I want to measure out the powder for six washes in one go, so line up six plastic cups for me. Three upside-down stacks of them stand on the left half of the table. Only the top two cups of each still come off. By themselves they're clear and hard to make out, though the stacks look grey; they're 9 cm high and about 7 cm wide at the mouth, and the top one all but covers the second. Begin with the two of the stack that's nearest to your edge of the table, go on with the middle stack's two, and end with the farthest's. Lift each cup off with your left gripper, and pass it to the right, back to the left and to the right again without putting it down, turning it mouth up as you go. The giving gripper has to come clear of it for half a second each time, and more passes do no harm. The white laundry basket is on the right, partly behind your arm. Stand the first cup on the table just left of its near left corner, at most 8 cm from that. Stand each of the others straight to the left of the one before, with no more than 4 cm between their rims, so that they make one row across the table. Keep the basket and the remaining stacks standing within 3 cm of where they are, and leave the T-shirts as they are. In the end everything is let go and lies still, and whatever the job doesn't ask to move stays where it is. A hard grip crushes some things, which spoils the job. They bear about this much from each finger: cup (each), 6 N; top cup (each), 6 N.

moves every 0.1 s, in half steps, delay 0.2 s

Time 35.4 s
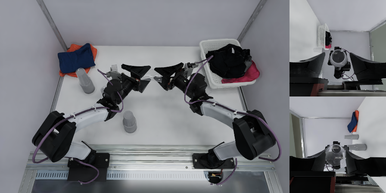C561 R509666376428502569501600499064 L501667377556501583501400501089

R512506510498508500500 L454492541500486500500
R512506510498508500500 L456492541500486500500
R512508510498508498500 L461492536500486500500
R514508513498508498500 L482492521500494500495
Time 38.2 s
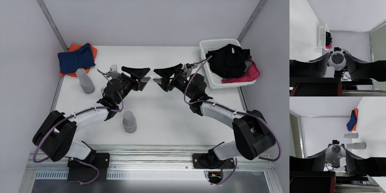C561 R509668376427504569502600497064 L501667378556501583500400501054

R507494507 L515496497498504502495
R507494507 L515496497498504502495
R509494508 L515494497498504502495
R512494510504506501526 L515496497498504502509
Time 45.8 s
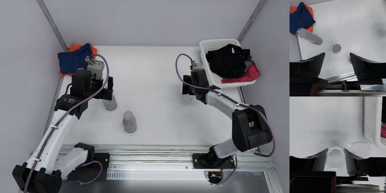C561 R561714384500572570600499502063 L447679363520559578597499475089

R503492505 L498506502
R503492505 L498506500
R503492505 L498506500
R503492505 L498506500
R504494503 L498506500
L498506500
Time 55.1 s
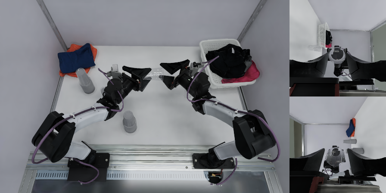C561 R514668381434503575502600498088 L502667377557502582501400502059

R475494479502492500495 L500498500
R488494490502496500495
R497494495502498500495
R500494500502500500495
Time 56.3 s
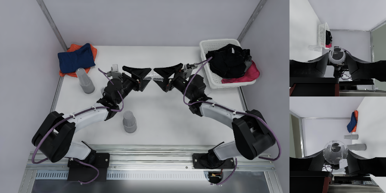C561 R509668377429503571501600498071 L502667377557502582501400501059

R502496500500500500495
R502494500500500500495
R502496500500500500495
R502494500500500500509 L498500502500500500531
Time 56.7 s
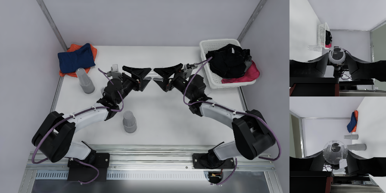C561 R509668377429503571501600498070 L502667377557502582501400501059

R502494500 L497500504500498500531
R502494500 L488500510500496500522
R502494500 L479500517500492500500
R502494500 L460500531500488500500
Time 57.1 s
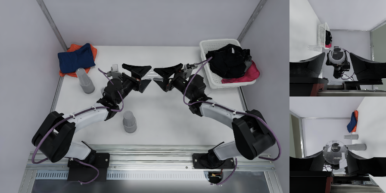C561 R509668377429503571501600498070 L502667377557502582501400501089

R502494500 L446500541500484500500
R502496500 L446500541500484500500
R500494500 L456500533500486500500
R502494500 L477500516500492500495
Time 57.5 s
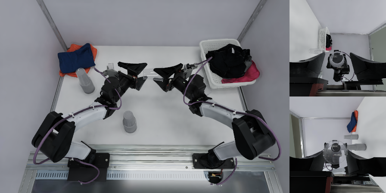C561 R509668377429503571502600498070 L494667383550502587501400501089

R502492500 L491500504500498500495
R502492500 L512500490500504500495
R502492500 L526500480500508500495
R502492500 L544500467500514500495
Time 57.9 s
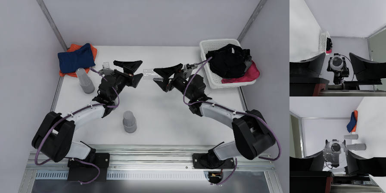C561 R509668377429503571502600497070 L492667384547502588501400502085

R502492500 L559500456500520500495
R500492500 L559500454500520500495
R500492500 L550500460500516500495
R500492500 L531500475500510500495
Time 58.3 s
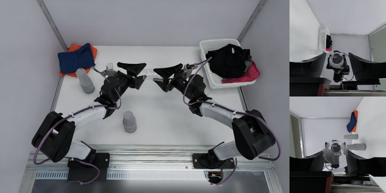C561 R509668377429503571502600497070 L498667380554502584501400501078

R502492500 L517500487500506500495
R502492500 L507500493500504500495
R502492500 L505500497500502500495
R500492500 L505500497500502500495
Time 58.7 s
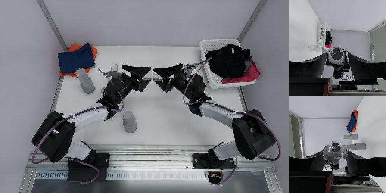C561 R509668377429503571502600497070 L502667377557502582501400501072

R502492500 L505500497500502500495
R500492500 L505500497500502500495
R502490500 L505500497500502500495
R500490500 L505500497500502500495
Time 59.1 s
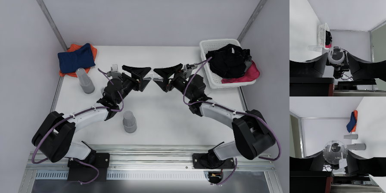C561 R509668377429504571502600497070 L502667377557502582501400501065

R502492500 L503500496500502500495
R500492500 L503498496500502500495
R500492500 L502498498502500500495
R500492500 L502498498502500500495
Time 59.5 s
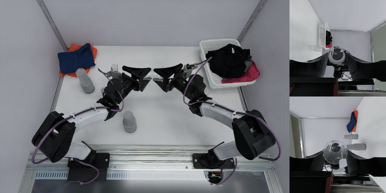C561 R509668376429503571502600497070 L502667377557502582501400502060

R502492500 L502496498502500498495
R502492500 L503498496502502498495
R506492503502502500520 L503496496502502498509
R507492507502502500520 L503498496
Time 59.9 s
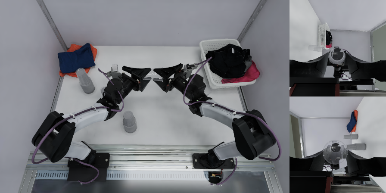C561 R509668376429503571502600497070 L502667377557502582501400502059

R518492515502506500515 L502498498
R529492521504510501500 L502496498
R547492535504516501500 L502498498
R559492543504520501500 L502496498
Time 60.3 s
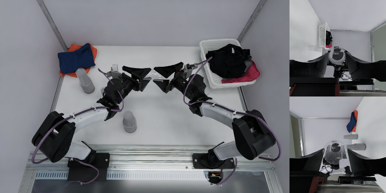C561 R511668378430503572502600497089 L502667377557502582501400502059

R559492543502518500500 L502496498
R554492538502518500500 L502496498
R533492522504510501500 L502496498
R513492508 L502496498
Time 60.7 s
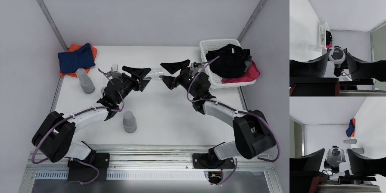C561 R519668384438503578501600497089 L502667377557502582501400502059

R489492492502498500500
R473492483502492500500
R455492470502486500495
R437492454502480500495 L502504498
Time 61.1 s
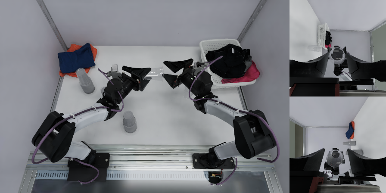C561 R520668385438503579501600497089 L502666377557501582500400501059

R437492454502480500495 L502506498
R446492460502484500495 L500506498
R470492476504490501495 L500506500
R484492487504496501495 L500506500
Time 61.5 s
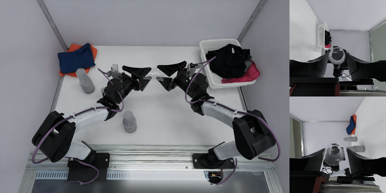C561 R511668378431504572502600497083 L502666377557500582500400500059

R493492495502498500495 L500506500
R493492495504498501495 L500506500
R493492495502498500495 L498504500
R493494495502498500495
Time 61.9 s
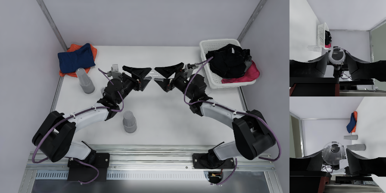C561 R510668377430503571502600497076 L502666377557501582500400501059

R493494495502498500495
R493494495502498500495
R493496495502498500495
R493496495502498500495
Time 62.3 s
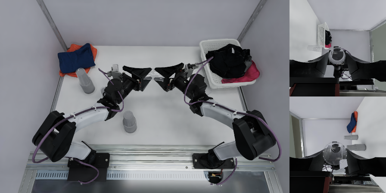C561 R510668377430503571501600497071 L502667377557501582500400501059

R492496497502498500495
R492496497502498500495
R492496497502498500509
R493496495 L495500503500498500531
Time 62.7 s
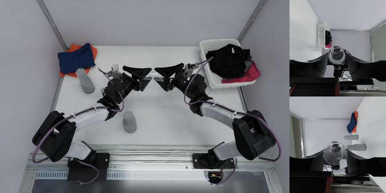C561 R510667377430503571501600497070 L502667377557501582501400501059

R493496495 L491500504500496500531
R492496497 L479502515498492502523
R494496497 L469502523498490502500
R496496497 L442502526498490502500
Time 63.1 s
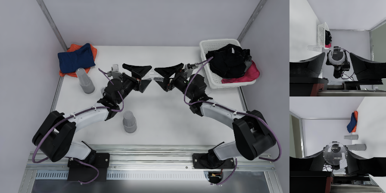C561 R510667377430503571501600497070 L502667377557501582500400501089

R496496497 L422502527500494502500
R506500501503500496500 L411502507500500520500
R515502505 L411502484503508541500
R534510512502500480500 L425502462503514562500
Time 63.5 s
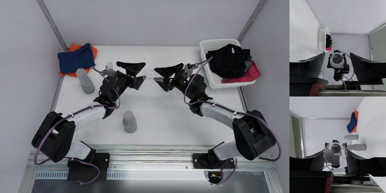C561 R510667377430503571501600497070 L491667383552501586501400501089

R550516517502500464500 L435510454503518576500
R565522522504500444500 L443518457501518584500
R566522520506498430500 L443526457499518587500
R562536515504496421500 L437536452496516589500
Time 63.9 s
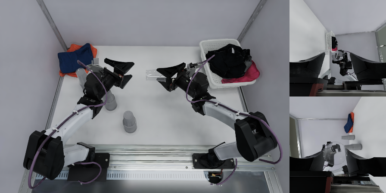C561 R515670379431510571510599496070 L480663379552509585523403496089

R565560514499496414500 L434540448496516591500
R565582510494496410500 L431536445496516591500
R569592510494498408500 L427532444498516591500
R567598512494500408500 L422530446498514591500
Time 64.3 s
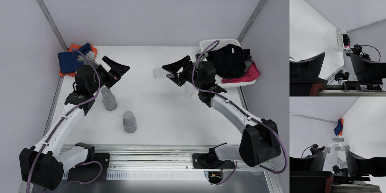C561 R524670382437531571545590501070 L470663374549529582561422490089

R566604516495502406500 L418530445498512591500
R562612515493502405500 L414534448500510591500
R559608513495502406500 L409534451500508591500
R548604506496502406500 L408544455502508590500
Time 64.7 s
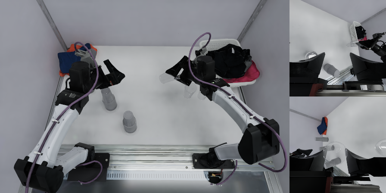C561 R531679384451550571572569501070 L462665368543543580583446484089

R543598508498502406500 L407550461502508590500
R541602507501502403500 L425568476501508571500
R543606510503504401500 L441592489499506553500
R541612509504504423500 L458584495494502533500
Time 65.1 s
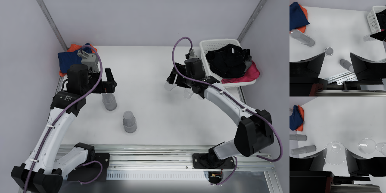C561 R535696384477569569595530502070 L450669363526554580597486479089

R539614509504506446500 L473550501496500522500
R537582509506508468500 L482504507504500511500
R529550507505506481500 L488492510507498507500
R514512511508504491500 L489496506503498507500
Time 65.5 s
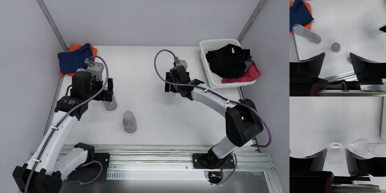C561 R538712383497573568600502502070 L447680362521559578597497476089

R508494514507504497500 L489500502501498506500
R509500508503504494500 L490502500501498506500
R511502504503504494500 L490502500
R511502504503504494500 L490502500
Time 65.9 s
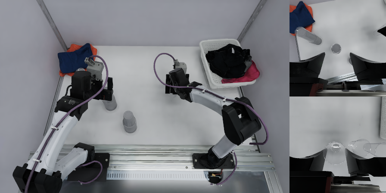C561 R539712384498572570600501502070 L447680363521558578597498476089

R511502506503504494500 L490502500
R511502506503504494500 L490502498
R511502504503504494500 L492504499
R511502504503504494500 L492504499
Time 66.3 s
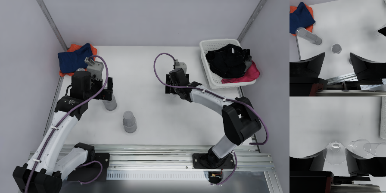C561 R539712384498572570600501502070 L446680363520558579597498476089

R511502506503504494500 L492504499
R511502506503504494500 L492504499
R511502504503504494500 L494502499
R511502504503504494500 L494502499
R511502504503504494500 L494504499
R511502504503504494500 L494504497
R511502504503504494500 L494504497
R509502504501504494500 L494502499
R509504504 L494502499
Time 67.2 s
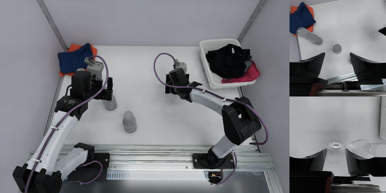C561 R539712385498571570600501502070 L446680363520558579597499476089

R506504501 L494504497
R504506501 L494502497
R504506501 L494504499
R504506501 L492504499
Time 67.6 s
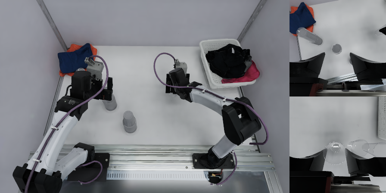C561 R539712385500571571600500500070 L446680363520558579597499476089

R502506500 L494504497
R502506500 L494502497
R502506500 L494502497
R502506500 L494504497
R502506500 L494504497
R502506500 L494502497
R502504498 L494504497
R502502500 L494504497
R502500500 L494502497
L494504497
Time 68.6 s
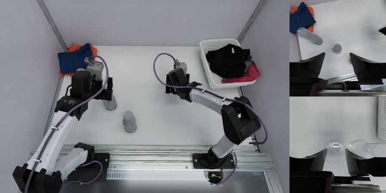C561 R540712385501571570600499500070 L446680363520558579597499476089

R502506502 L496514501500498502495
R503514507 L497524506498498502495
R504524511 L498546514498498502495
R506530513 L500562520498498502495
R504534513 L501574529500498502495
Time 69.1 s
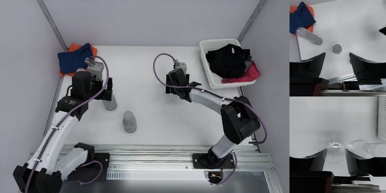C561 R540714385501572570600498501070 L446682363520558579597499476085

R506536509 L502578533500498502495
R506542503 L502566535502498500495
R504544499 L504556537506498501495
R505532497 L501532531506498501495
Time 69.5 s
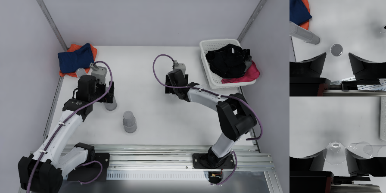C561 R540718387502571570600498500070 L447695366519561577597499476078

R502520498 L500514520506498501495
R503512496500498502514 L498498514506498501495
R503512494500498502513 L497498508504498501495
R503514492498498502510 L495502503502498502495
